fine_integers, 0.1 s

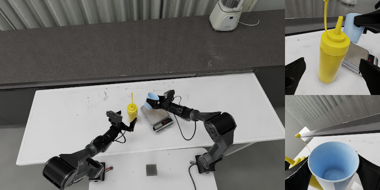R 351 -31 158, 60 78 -19, 59 -59 -56, 72. L 255 117 139, 76 -54 -37, -54 -83 13, 99. Camera -131 46 1018, 51 -2 -86, -6 -100 -1
35128,-3119,15842,-18933,-2934,-11525,7209,25473,11687,13909,22336,-5544,14556,9912

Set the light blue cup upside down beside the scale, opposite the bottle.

35406,-1777,19109,-17844,-775,-10867,6208,26379,11348,15570,21718,-4530,14471,9980
